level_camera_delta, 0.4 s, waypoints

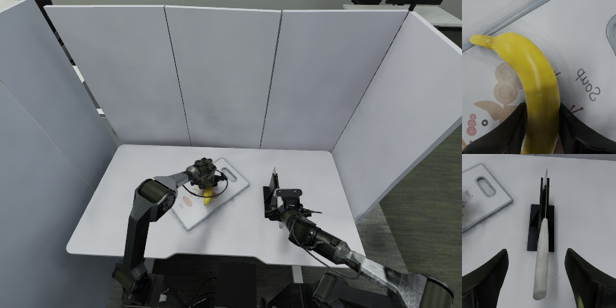R 183 713 359, 0 73 69, 100 -2 3, 62. L -104 881 552, -5 97 24, 98 0 19, 33. Camera 912, 0 76 65, 100 0 0

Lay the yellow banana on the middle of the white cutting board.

R510497499502507501499 L502505498499501501533
